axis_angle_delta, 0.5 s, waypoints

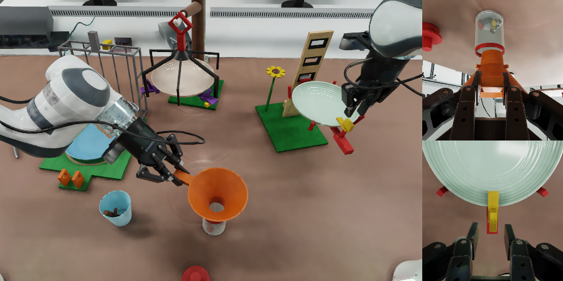R 359 -387 262, 0 -1 -100, 21 -98 1, 30. L 228 54 168, -35 -68 -65, 88 -47 2, 24. Camera -134 6 728, 65 -4 -76, -2 -100 3

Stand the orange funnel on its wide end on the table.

right position: 0.0 0.0 0.0; gripper: 3.0
left position: -0.3 -2.7 6.6; rotation: 0.54 -0.81 -0.21 18.9; gripper: 0.0
